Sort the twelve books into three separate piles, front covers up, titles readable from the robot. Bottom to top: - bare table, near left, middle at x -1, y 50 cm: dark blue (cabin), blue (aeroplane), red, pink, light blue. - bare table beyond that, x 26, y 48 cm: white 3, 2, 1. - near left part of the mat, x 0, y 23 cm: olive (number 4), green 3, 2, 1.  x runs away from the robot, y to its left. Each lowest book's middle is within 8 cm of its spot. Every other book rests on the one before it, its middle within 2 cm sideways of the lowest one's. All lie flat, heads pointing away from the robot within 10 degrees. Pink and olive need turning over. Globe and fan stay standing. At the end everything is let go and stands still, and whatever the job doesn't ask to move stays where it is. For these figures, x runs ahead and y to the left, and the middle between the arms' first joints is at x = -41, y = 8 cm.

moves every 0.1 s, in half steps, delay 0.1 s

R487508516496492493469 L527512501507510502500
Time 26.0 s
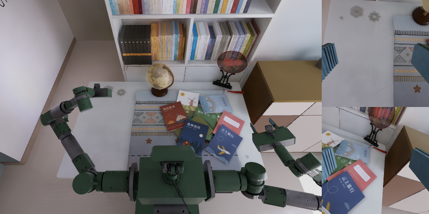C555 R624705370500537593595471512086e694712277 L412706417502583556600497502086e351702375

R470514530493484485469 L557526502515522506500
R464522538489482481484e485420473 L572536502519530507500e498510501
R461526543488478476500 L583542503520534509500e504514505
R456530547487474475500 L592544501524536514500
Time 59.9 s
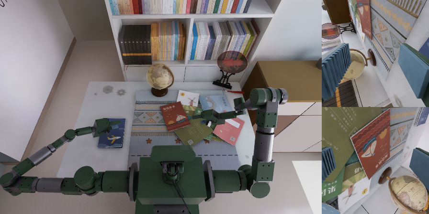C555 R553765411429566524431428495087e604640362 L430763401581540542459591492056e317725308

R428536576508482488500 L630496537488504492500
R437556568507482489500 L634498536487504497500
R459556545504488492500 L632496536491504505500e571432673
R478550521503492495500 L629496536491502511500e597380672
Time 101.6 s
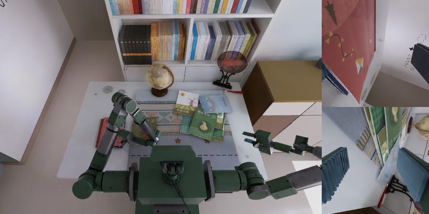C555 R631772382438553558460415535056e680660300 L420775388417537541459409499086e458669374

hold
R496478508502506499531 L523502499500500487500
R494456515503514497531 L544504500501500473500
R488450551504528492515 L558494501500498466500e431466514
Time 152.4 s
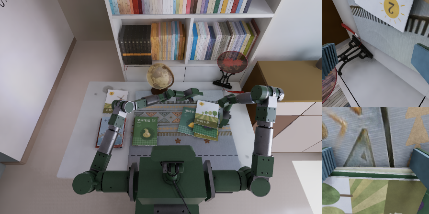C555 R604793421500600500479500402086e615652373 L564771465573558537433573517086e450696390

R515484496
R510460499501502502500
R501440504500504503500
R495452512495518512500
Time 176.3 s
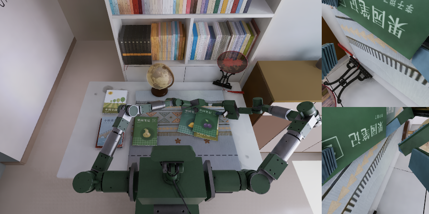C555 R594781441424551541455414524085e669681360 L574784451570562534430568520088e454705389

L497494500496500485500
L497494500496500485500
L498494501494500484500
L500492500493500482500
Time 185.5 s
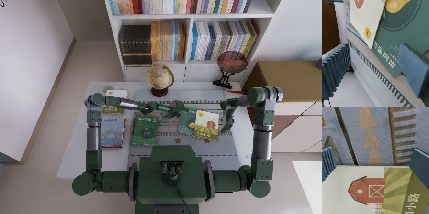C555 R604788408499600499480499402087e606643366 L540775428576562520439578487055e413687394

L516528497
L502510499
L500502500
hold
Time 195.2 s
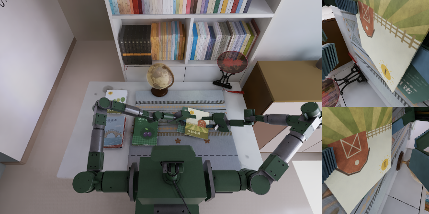C555 R572782413421551533453414520085e670678357 L549781420580555523441580512086e416703398

R502502499 L499494498496498483500
R502500499 L504492499495500481500
L509490498495500478500
R501500502 L515492496496500483500
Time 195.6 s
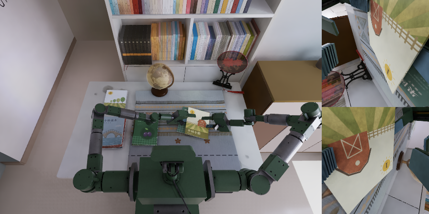C555 R572781413421551533453414520085e670678357 L550778421587544522453588510086e407719399

L519496495495500488500
L522498495
L526500494
R502492499499500498469 L515500496500500500460
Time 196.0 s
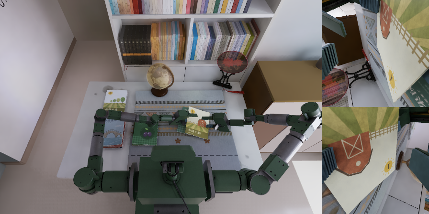C555 R572781414421551533453414520085e670677357 L554778420590538522460591508086e406730398

R502484499499500498469 L503500497500500500460
R510478494500500500485 L498500501500500500460
R522474492 L498502501500500500460
R533472486 L497502500500500500462
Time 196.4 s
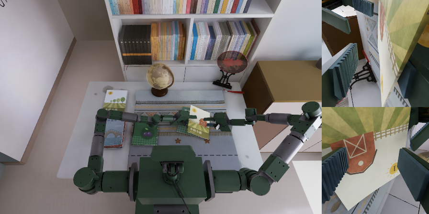C555 R575779413422553533451415520057e669673354 L555778420590538522460591508021e408730398

R541470484 L497502500500500500480
R540472485
R535472486 L498502501
R519484492
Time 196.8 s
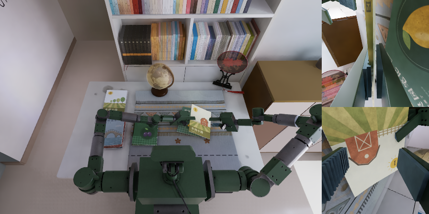C555 R583774410422553533451415520056e670668348 L555778419590538522460591509004e407730398

R504494499 L497502500
hold
hold
hold
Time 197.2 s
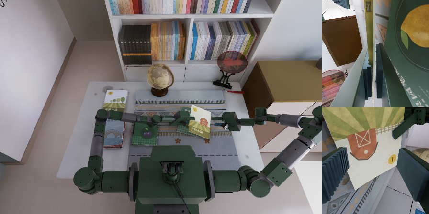C555 R585772409422553534451415520056e671666345 L554778420590538522460591508004e406730398

hold
L488474505
L478450508
L453422516
L434404518
L404426523501496502497
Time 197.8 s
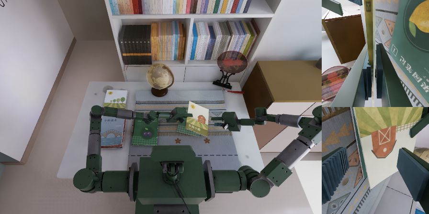C555 R584772409422553534451415520056e671666345 L547767421590538521460591508004e399720397

L380458522501492502497
L370480522501492502497
L368492519500494503497
L368494519498492501497
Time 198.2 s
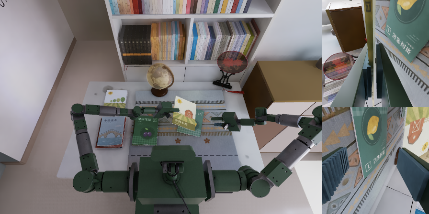C555 R584772409422553534451415520056e671666345 L522759425589539525458591506004e377709391

L368494519500492500497
L366496518501492502497
L366496518501492502497
L368494519501492502497
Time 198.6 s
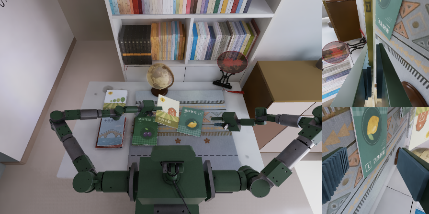C555 R584772409422553534451415520056e671666345 L493758428587540529457590504004e354707378

L368494519500492503497
L368494516498492501497
L366494518500492500497
L368496526501494502497
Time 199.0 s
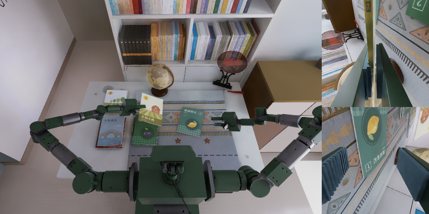C555 R584772409422553534451415520056e671666345 L465757431585542533455589501004e337706361

L370498535501494502497
L377500546502494499497
L380502553
L386508564499498498497
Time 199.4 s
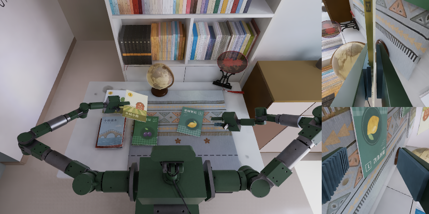C555 R584772409422553534451415520056e671666345 L437757440583541537455589501004e328708348

L392512574497498497497
L398512580499500496497
L405514582
L413522577499500496497
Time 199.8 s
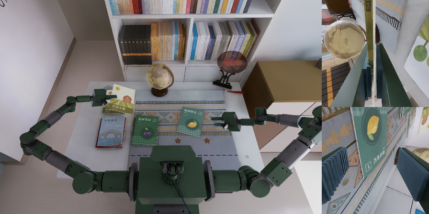C555 R584772409422553534451415520056e671666345 L413759456584540538457590501004e329711351

L421528574
L453554544
L483574517
L487566503
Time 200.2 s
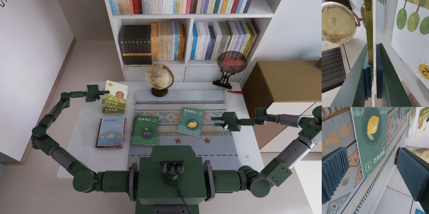C555 R584772409422553534451415520056e671666345 L399767469584538538458591501004e336716361

L484552500
L494524499499500498540
L503504500499500498540
L506500501500500500540
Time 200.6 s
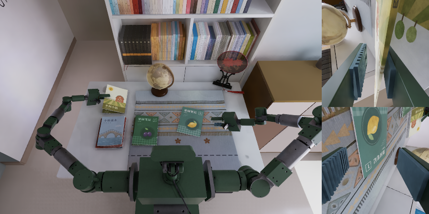C555 R584772409422553534451415520056e671666345 L397776469584539537458591500028e337721363

L506500501500500500540
L507500499500500500532
L506500501500500500513
hold
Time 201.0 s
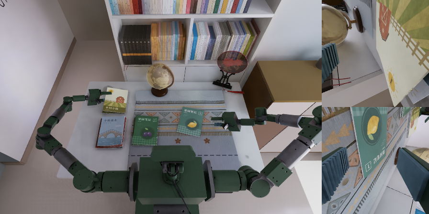C555 R584772409422553534451415520056e671666345 L398776469585538537459591500085e338721363

hold
hold
hold
R490474503500500497530 L474502501501500510500
R481450505500498497530 L448504500501500523500
